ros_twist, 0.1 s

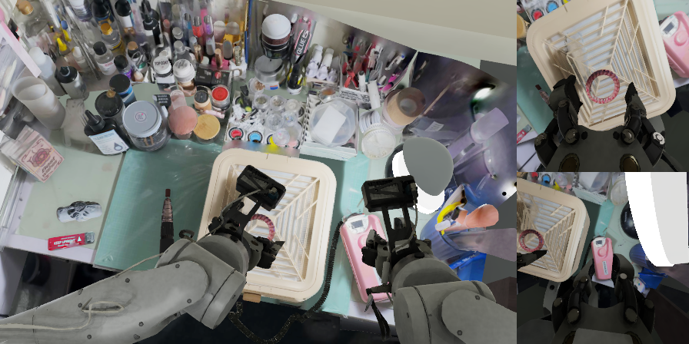R 398 -163 157, 54 15 -83, 28 -96 1, 30. L 390 34 88, 48 -22 -85, -42 -91 0, 80. Camera 197 3 1027, 30 4 -95, 14 -99 0

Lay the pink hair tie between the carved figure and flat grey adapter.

right_twist: {linear: {x: 0.000, y: 0.000, z: 0.000}, angular: {x: 0.00, y: 0.00, z: 0.00}}
right_gripper: {position: 0.031}
left_twist: {linear: {x: 0.004, y: -0.004, z: 0.001}, angular: {x: -0.03, y: -0.05, z: 0.01}}
left_gripper: {position: 0.081}
